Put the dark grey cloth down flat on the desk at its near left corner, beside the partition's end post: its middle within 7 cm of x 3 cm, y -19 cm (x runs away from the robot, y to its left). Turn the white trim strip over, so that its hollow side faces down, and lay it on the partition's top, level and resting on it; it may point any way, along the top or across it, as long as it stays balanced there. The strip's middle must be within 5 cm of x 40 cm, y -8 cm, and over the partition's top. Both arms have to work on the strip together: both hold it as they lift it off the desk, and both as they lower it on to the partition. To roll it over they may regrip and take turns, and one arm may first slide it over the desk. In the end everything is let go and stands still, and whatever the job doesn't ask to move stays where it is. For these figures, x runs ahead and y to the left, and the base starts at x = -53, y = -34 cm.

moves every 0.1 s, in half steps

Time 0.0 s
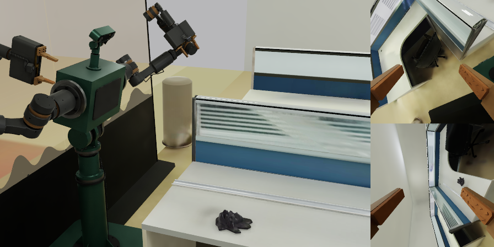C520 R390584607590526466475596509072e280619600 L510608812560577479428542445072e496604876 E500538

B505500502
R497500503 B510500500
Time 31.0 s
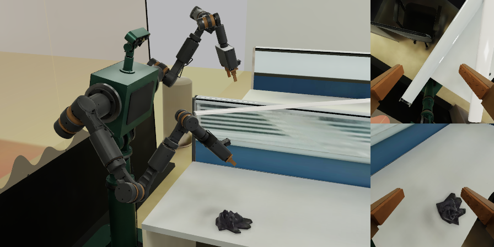C520 R540682636564572527540499408072e451687586 L554626746528596508524501403072e518562816 E500538

R485604405500496504500
R478594408499496503500
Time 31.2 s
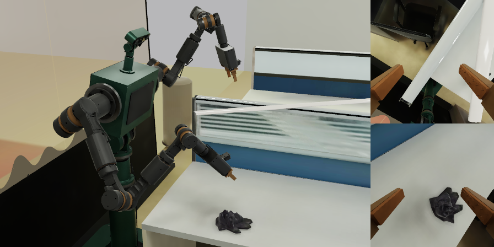C520 R539692626562573528542500409072e442691581 L554626746528596508524501403072e518562816 E500538

R472580410499494503500
R473568429
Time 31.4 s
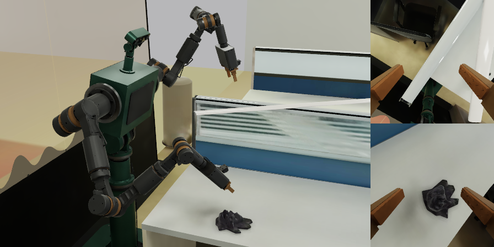C520 R536700618561573529544500410072e433694576 L554626746528596508524501403072e518562816 E500538

R476562449
R486548475
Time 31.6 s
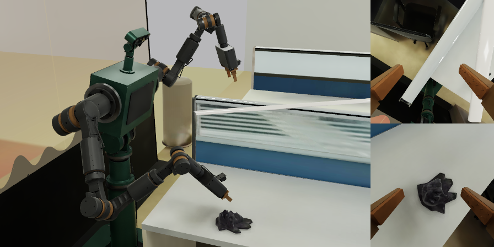C520 R534705614561573530544500410072e429695575 L554626746528596508524501403072e518562816 E500538

R495536491
R499516498
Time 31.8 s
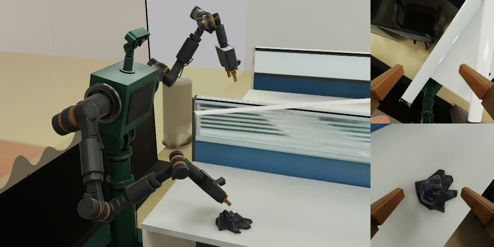C520 R533709613561574530544500410072e426697575 L554626746528596508524501403072e518562815 E500538

R498504501
R500500500
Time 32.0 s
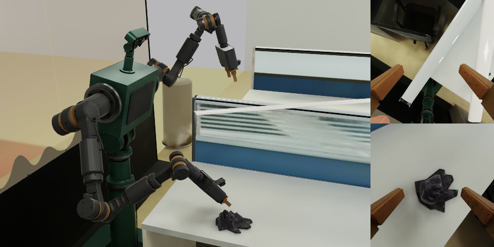C520 R533709613561574530544500410072e426697575 L554626746528596508524501403072e518562815 E500538

hold
R507508502500498500460
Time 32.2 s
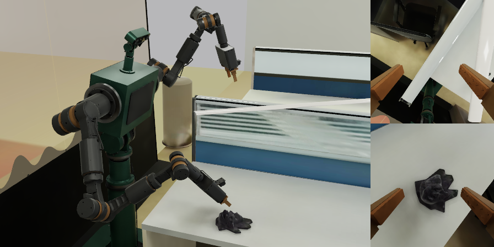C520 R534709613561574529544500410067e426697575 L554626746528596508524501403072e518562815 E500538

R512516504498498501460
R524532508500500500466
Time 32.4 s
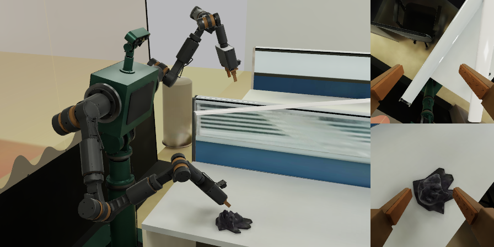C520 R535712613561574529544499410045e427698576 L554626746528596508524501403072e518562815 E500538

R535544512500500500478
R535560512501500502489
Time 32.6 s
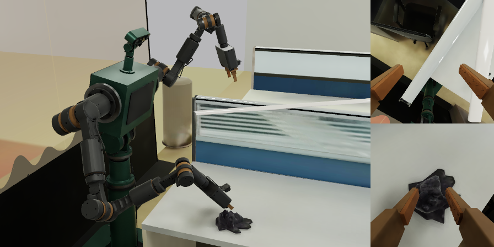C520 R539717614561574529544499410032e428699579 L554626746528596508524501403072e518562815 E500538

R531572514
R516558509
